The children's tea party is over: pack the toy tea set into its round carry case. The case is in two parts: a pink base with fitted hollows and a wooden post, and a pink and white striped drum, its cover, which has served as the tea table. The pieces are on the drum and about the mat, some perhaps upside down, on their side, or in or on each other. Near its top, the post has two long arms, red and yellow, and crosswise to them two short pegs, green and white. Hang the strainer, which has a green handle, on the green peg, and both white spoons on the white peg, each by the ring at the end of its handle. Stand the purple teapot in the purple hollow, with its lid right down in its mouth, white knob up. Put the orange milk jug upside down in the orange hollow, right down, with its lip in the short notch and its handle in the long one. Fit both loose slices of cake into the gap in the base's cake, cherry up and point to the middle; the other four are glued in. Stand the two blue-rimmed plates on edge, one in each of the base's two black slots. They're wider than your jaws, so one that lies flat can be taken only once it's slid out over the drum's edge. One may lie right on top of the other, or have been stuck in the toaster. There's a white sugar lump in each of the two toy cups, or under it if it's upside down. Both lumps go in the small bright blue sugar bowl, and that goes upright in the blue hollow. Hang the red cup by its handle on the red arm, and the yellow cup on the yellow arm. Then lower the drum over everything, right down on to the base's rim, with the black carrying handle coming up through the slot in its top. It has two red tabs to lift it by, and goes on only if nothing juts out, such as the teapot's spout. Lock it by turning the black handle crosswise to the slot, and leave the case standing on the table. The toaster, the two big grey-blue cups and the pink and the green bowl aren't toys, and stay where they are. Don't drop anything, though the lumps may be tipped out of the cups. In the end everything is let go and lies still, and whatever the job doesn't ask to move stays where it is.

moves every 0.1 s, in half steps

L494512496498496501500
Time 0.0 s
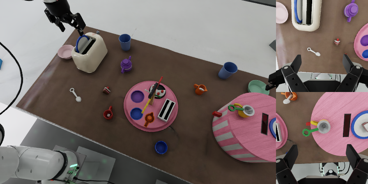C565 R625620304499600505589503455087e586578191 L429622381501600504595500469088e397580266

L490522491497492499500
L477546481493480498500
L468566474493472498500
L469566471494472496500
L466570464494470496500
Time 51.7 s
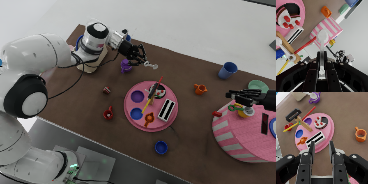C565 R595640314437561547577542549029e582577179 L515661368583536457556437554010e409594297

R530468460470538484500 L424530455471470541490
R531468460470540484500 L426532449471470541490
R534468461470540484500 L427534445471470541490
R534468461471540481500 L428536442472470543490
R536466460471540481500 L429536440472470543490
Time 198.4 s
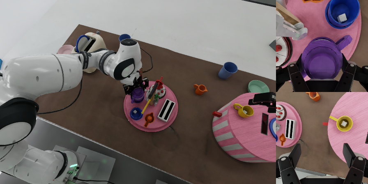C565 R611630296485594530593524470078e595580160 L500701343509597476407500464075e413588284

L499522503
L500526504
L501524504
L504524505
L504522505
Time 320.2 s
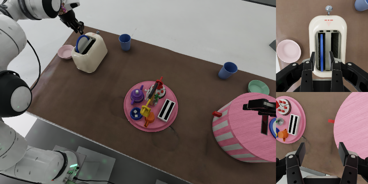C565 R606632294481593532594526477064e593581156 L416658423509598517591499458033e399590292

R538488519495514498500
R538488519495512498500
R533490519494510496500
R527492519494508496500
R523496521494508496500
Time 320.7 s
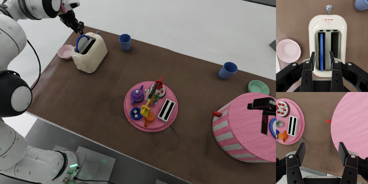C565 R608630294482593531593527474064e593580157 L416658423508598516591499458033e399590292

R521498522494508496500
R521498520496508495500
R521498520497506497500
R518498519497504497500
R513498512
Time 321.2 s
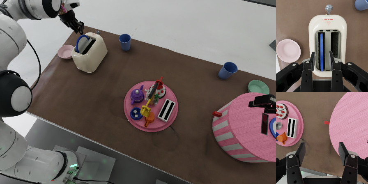C565 R610630296483594530592526472064e592580159 L416658423508598516591499458033e399590292

R507500508
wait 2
R498498494
R498498494
R498498494
R498498494
R498498494
R498498494
R498498494
R498498494
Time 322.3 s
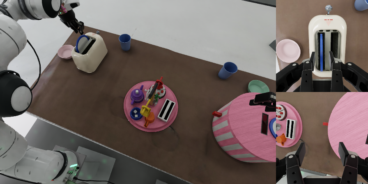C565 R611630297484594530592525471064e592579162 L416658423509598516591499459033e399590292

R496500495
R497502497
R497504497
R497504499
R497506499
R497504499
R497504499
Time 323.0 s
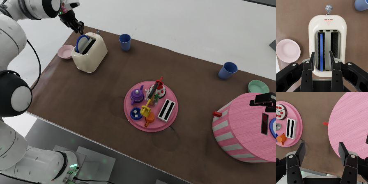C565 R611630296484594530592525471064e592579161 L416658423509598516591499459033e399590292

hold
hold
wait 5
L501512502
L500524504
L500534506
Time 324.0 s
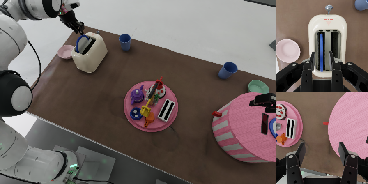C565 R611630296484594530592525471064e592579161 L416659423509598516591498459033e399590293

L502540510
L502538510
L504534509
L503524507
L502520506
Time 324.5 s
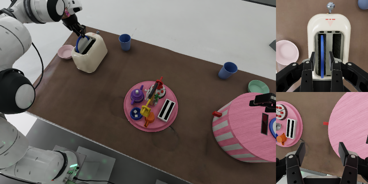C565 R611630296484594530592525471064e592579161 L416665424509599515591498459033e399591295

L504520505
L504522505
L504522505
L503516503
L505510502
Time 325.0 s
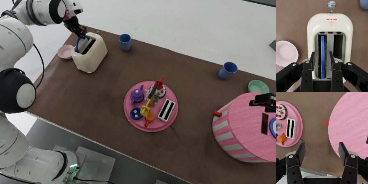C565 R611630296484594530592525471064e592579161 L416668424509599515591498459033e400592295

L505506502
L505504502
L505504502
L504504500
L504502499
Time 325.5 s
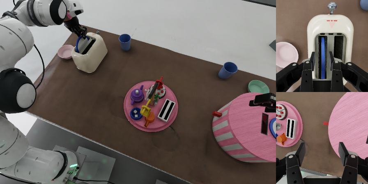C565 R611630296484594530592525471064e592579161 L417669425509598516591499459033e400592295

L503500497
L500498496
L500496496
L499496496
L499496496
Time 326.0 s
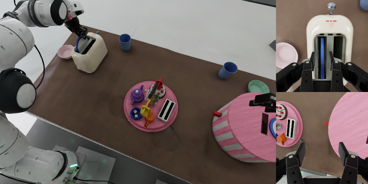C565 R611630296484594530592525471064e592579161 L417669425509598516591499459033e400592295

L499496496
L499496496
L499496496
L499498496
hold
